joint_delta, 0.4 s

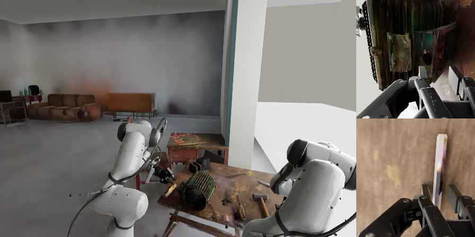R joints -34 35 24 -115 -14 147 -8, 595 -382 23, 2 10 -99, -10 99 10, 32. L joints 9 38 18 -106 -68 92 60, 570 322 118, 9 -90 -42, 2 42 -91, 37. Camera -499 -203 840, 89 41 -22, 42 -91 0

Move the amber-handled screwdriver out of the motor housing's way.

R489428530487532441493508 L500500500500500500500501
